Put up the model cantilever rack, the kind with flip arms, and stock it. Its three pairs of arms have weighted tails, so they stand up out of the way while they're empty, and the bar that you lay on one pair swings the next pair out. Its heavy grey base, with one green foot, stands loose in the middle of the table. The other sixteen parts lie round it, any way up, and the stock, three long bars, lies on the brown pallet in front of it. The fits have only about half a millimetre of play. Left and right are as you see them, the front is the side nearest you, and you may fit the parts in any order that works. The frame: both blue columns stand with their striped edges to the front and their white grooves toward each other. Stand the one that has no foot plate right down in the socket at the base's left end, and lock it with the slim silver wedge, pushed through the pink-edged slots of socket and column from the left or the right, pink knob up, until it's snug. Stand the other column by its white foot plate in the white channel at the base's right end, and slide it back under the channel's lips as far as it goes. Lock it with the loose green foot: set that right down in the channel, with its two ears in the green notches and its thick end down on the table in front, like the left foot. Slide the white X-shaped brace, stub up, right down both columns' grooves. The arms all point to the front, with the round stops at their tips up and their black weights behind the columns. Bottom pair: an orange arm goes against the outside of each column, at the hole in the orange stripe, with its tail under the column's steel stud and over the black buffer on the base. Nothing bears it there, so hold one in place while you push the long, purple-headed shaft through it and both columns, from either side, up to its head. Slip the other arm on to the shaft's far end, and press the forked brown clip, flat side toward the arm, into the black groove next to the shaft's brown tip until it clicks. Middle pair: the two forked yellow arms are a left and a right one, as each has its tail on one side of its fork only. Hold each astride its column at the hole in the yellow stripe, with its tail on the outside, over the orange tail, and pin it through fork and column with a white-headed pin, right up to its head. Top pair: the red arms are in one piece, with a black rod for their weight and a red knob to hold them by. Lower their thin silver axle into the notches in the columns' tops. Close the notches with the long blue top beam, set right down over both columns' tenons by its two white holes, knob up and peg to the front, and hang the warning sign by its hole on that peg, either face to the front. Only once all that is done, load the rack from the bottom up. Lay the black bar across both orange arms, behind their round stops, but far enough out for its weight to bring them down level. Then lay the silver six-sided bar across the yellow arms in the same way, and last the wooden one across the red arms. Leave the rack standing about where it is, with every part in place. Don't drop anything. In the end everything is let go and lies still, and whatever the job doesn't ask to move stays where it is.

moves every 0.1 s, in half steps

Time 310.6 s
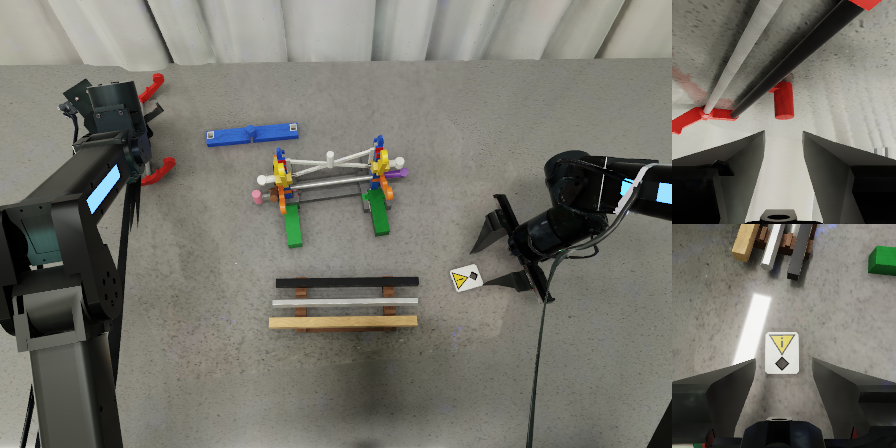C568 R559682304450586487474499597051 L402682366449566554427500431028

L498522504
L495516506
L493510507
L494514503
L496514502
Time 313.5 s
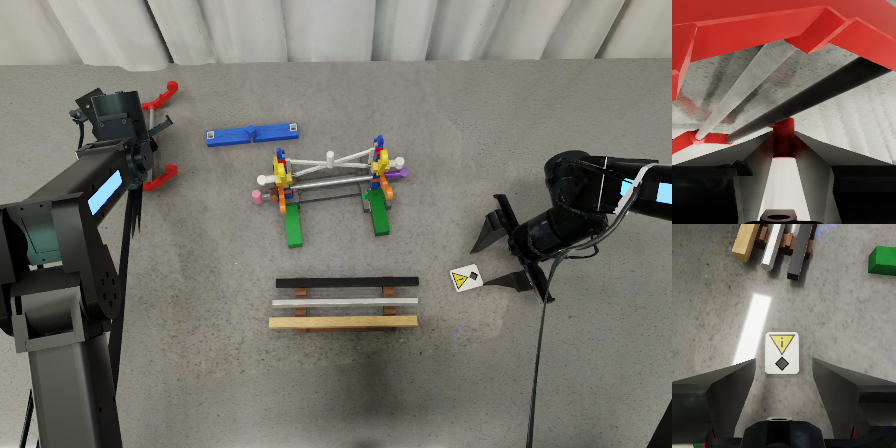C568 R559682304450586487474500597051 L407685364457571555420498440015

L581402514512538499490
L577412514512538499490
L571422511510534499490
L553436509510526501490
L555438509510526501490
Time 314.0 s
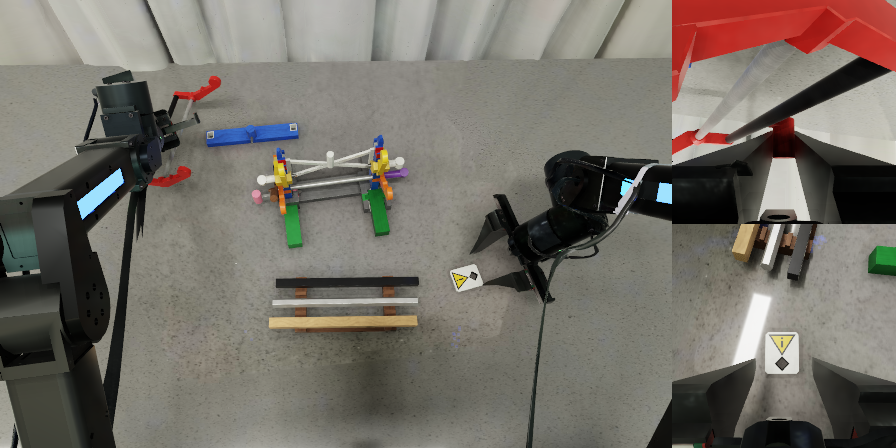C568 R559682304450586487474500597051 L424673363476572565406500465015

L562436508510530499490
L555438509510526499490
L559438510510526499490
L564440504508530499490
L556446505508526499490
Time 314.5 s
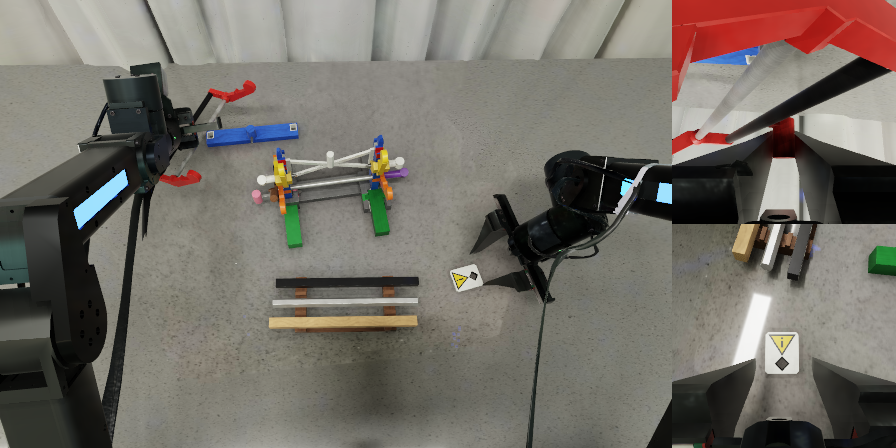C568 R559682304450586487474500597051 L438666361493572569401502487015

L560444506508526499490
L564444502508530499490
L558448502508526497490
L560448504508528497490
L566448500506530497490
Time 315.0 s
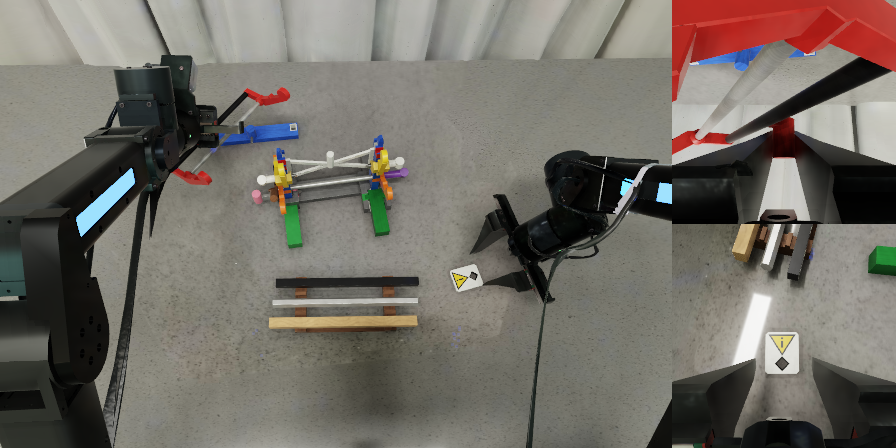C568 R559682304450586487474500597051 L451660359510573568401505509015

L558452502506526499490
L562448502508528497490
L566444502508530497490
L558448506508526497490
L564448504508528497490
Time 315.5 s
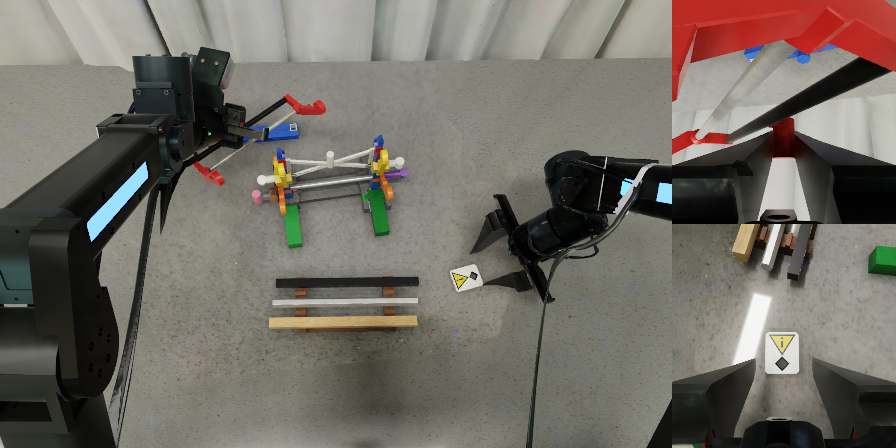C568 R559682304450586487474500597051 L465656357526573563405507531015

L568448501508532497490
L558452502508526497490
L564452500509528495490
L568450501506532497490
L558456502506526497490
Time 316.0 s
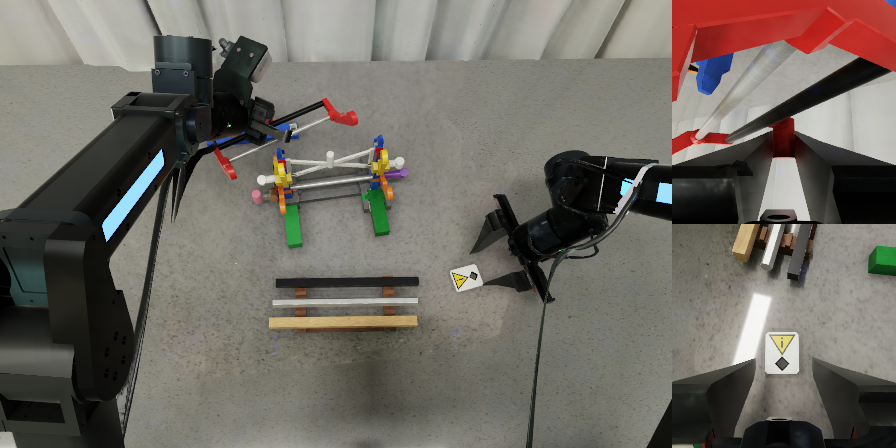C568 R559682304450586487474500597051 L479650355541572555415508552015

L565468496505528494490
L565476494502530496490
L559474496504526496490
L553474497505524494490
L544480500505520494490
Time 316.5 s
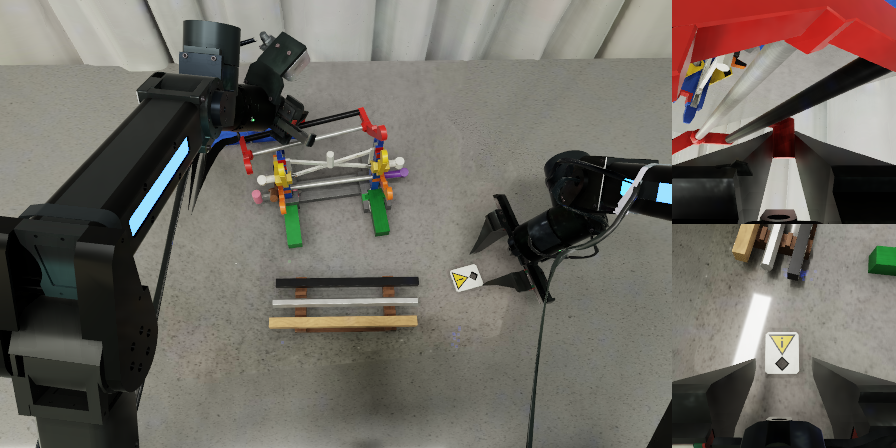C568 R559682304450586487474500597051 L491648353553572545428510568015

L540482500504518496490
L538482500504516496490
L528480501504510496490
L522484502504508496490
L520486504504508496490
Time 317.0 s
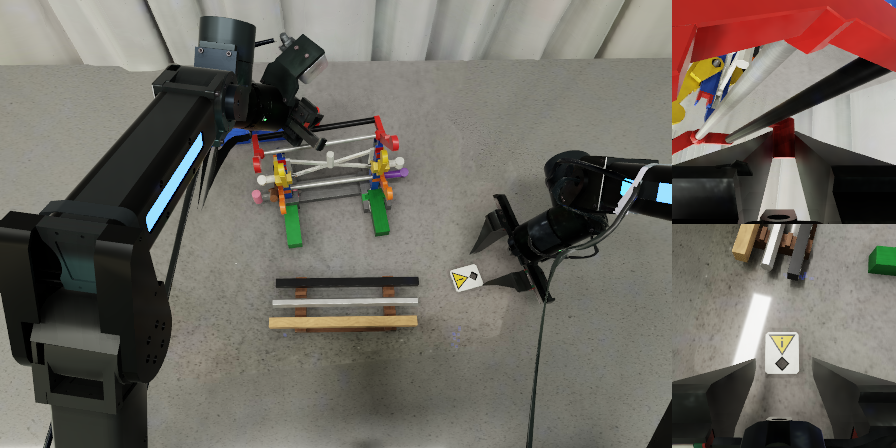C568 R559682304450586487474500597051 L496648352557572540434511575015

L524486504505508494490
L524488502505508494490
L524488504504508496490
L520484506504506496490
L514482505504504496490
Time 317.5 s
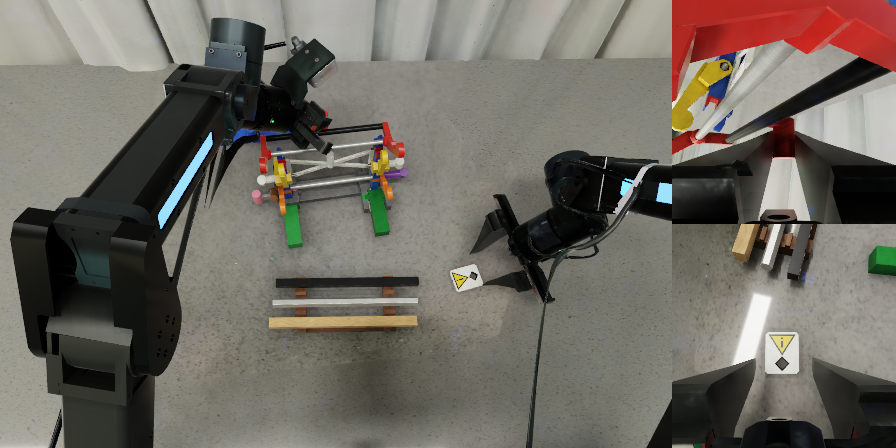C568 R559682304450586487474500597051 L499650351559572537438512578015

L510480505505502494490
L509480507505500494490
L507480507504500496490
L507482507504500496490
L507482507504500496490
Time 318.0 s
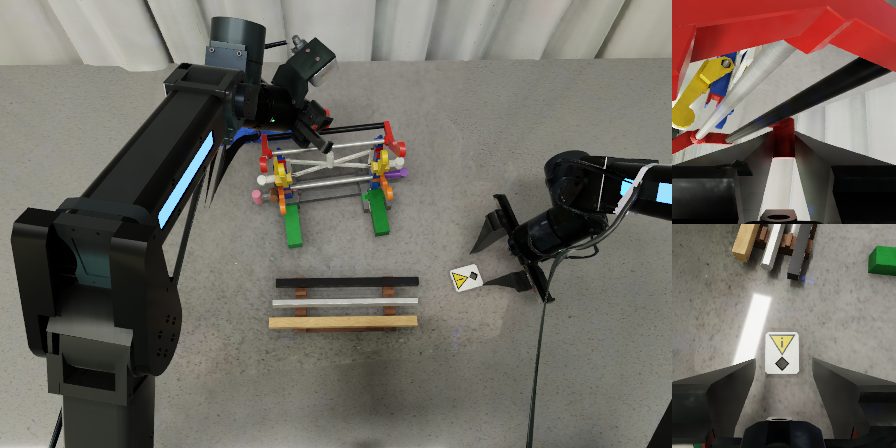C568 R559682304450586487474500597051 L499649352560571537438512578015

L506486505
L504490504
L502492502
L500492500
L500494500
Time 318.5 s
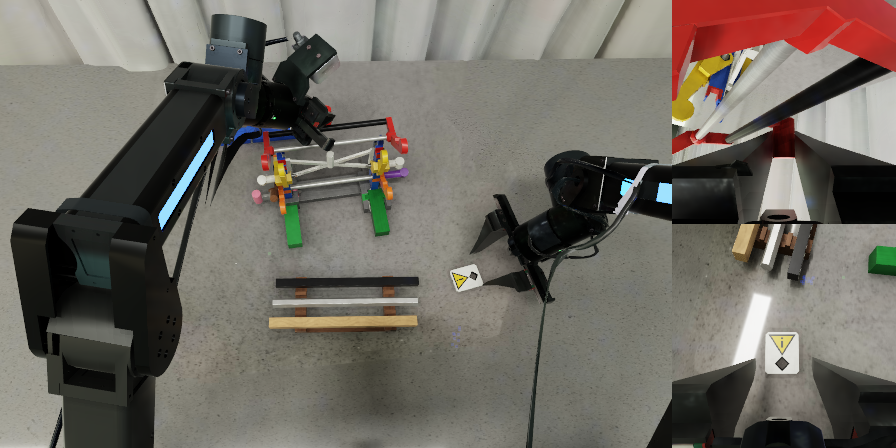C568 R559682304450586487474500597051 L500648352561570538438511578015

hold
hold
hold
L498510500
L498518500498498500490
L498524500
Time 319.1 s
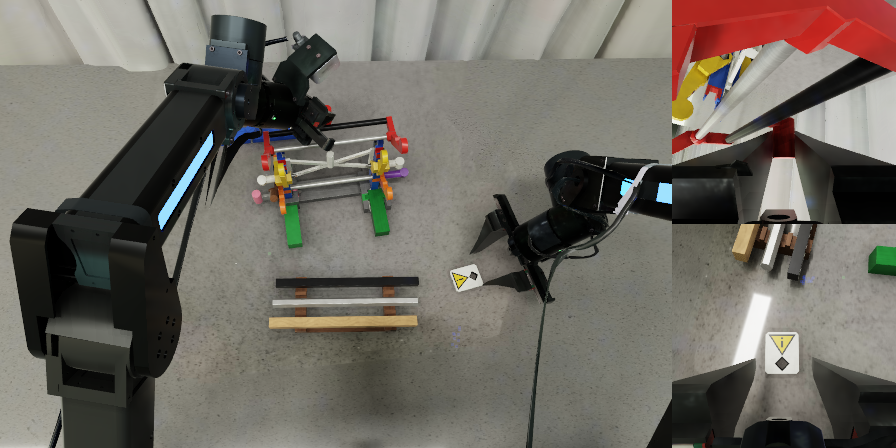C568 R559682304450586487474500597051 L500648352561570538438511578015

L498528500496498502490
L498532500
L498536500
L498534502
L496534500
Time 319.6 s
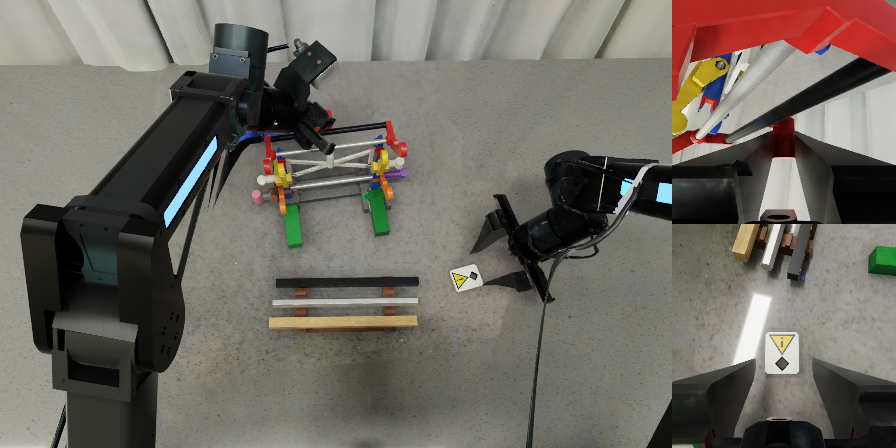C568 R559682304450586487474500597051 L500652353561570538438512578015

L496530500
L498526500
L498524500
L498524500
L498526500
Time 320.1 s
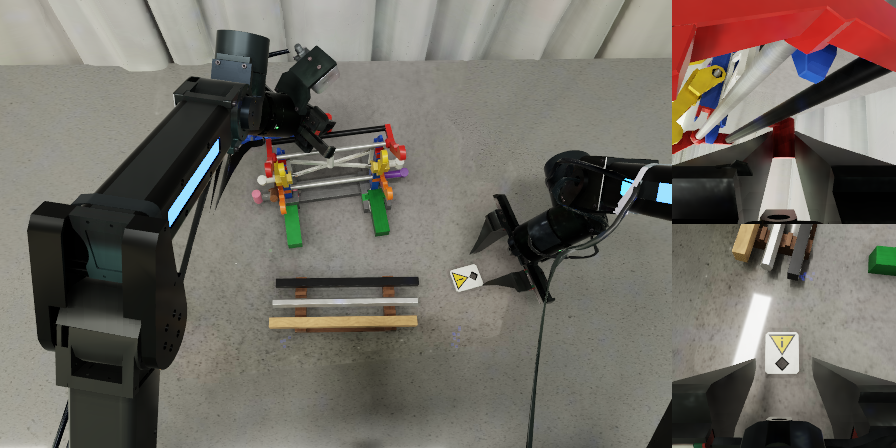C568 R559682304450586487474500597051 L500654353561570538438512578015

L498526500
L496526498
L496524498
L496524500
L496526500
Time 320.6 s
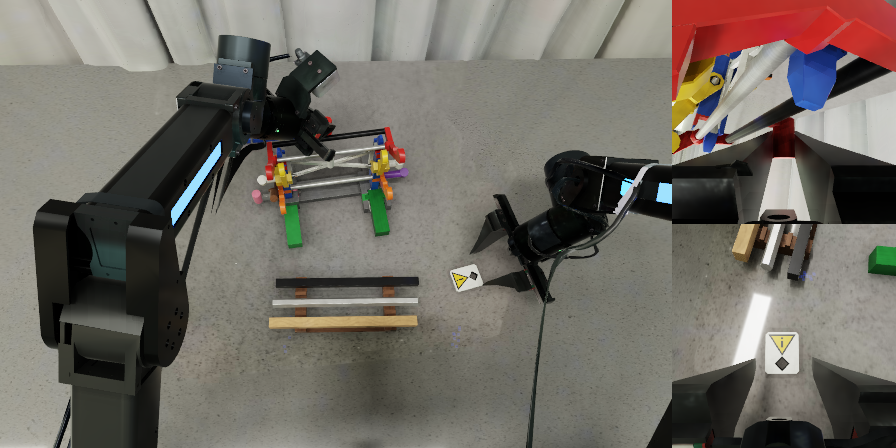C568 R559682304450586487474500597051 L500656353561570538438512578015

L496524498
L496518500
L496516500
L496516500
L496514500
L496516500
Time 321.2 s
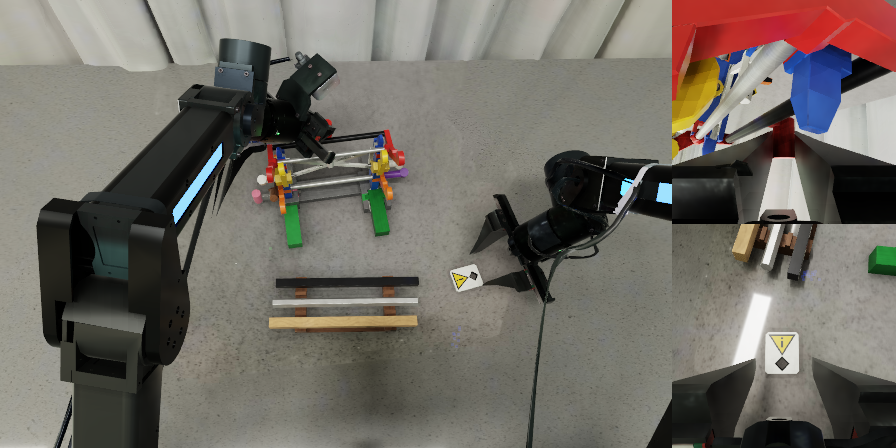C568 R559682304450586487474500597051 L500658353561570537438512578015

L496512500
L496506500
hold
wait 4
L500500500
L500500500500500500514
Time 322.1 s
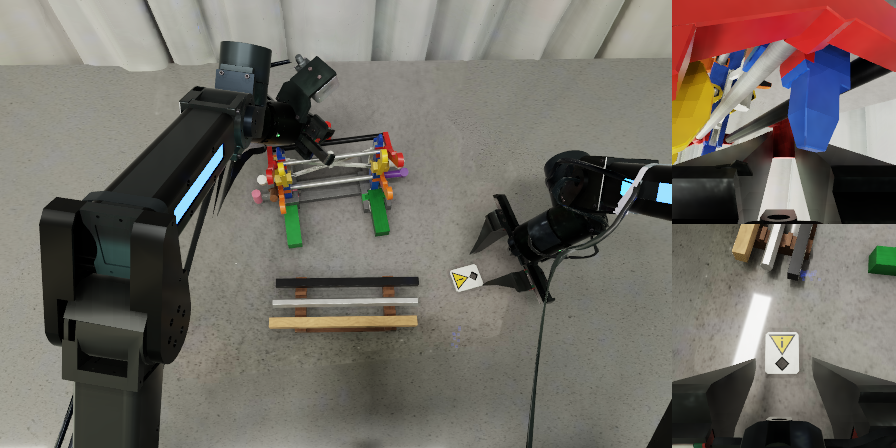C568 R559682304450586487474500597051 L500659353560571537438512577016

L500500500500500500514
L500500500500500500511
hold
hold
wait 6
L489488493
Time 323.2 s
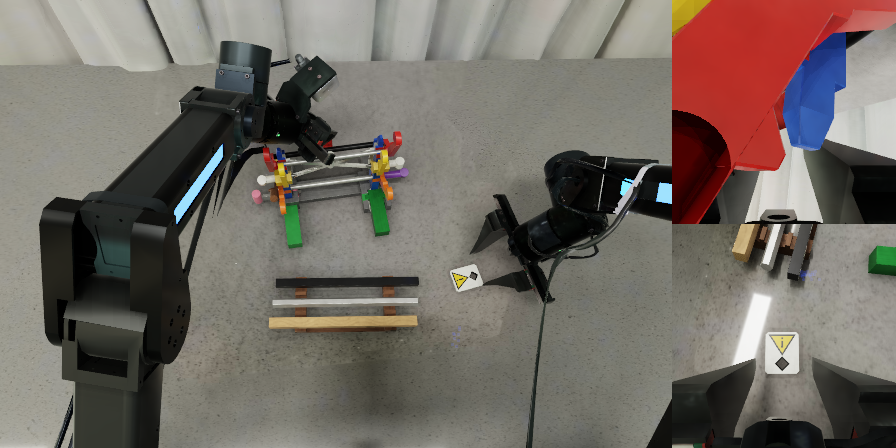C568 R559682304450586487474500597051 L500659352560571537438512577027

L477478486
L472468499500496500500
L472466515502492500500
L473482533498484504500
L467494549495474506500
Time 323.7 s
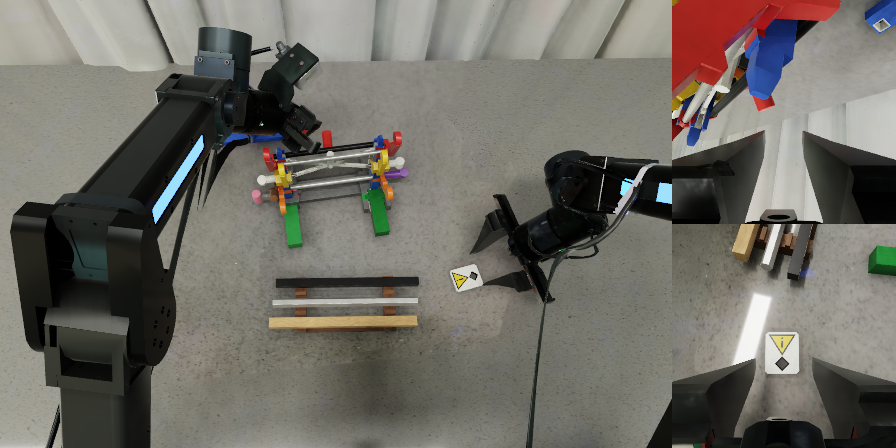C568 R559682304450586487474500597051 L493654356556572541432511573027

L459514554491464507500
L455530550487460509500
L453532546487458509500
L456530542487456507500
L454532536487456507500
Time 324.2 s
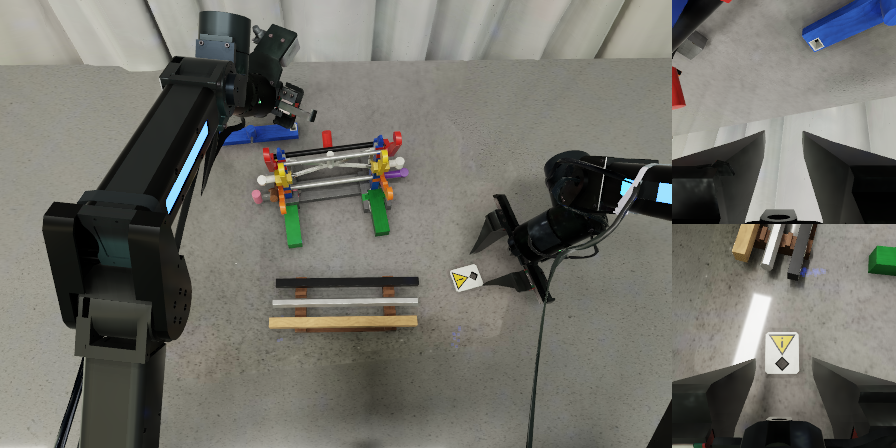C568 R559682304450586487474500597051 L484660367537579550413510548027

L453536530487456509500
L451538523489456509500
L452540519489456509500
L452540515489456509500
L451542507489456509500
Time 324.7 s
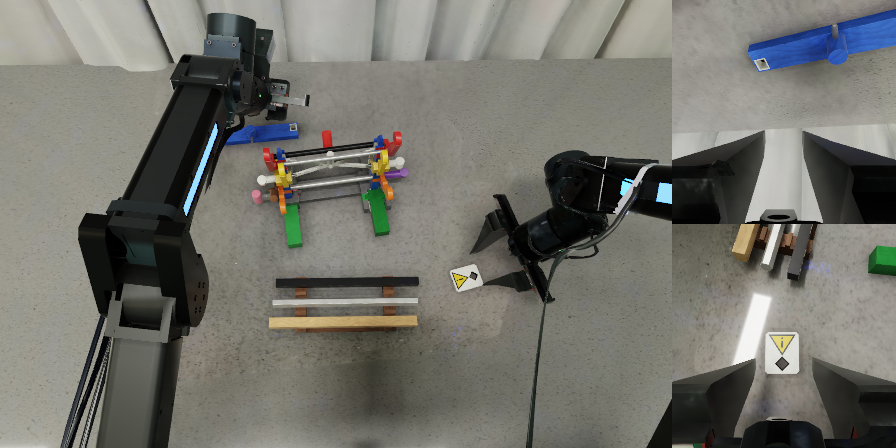C568 R559682304450586487474500597051 L473668372514585551402506517027

L468528501491470505500
L472526495494474503500
L472524495496476504500
L470524497495476506500
L476512502500482504500
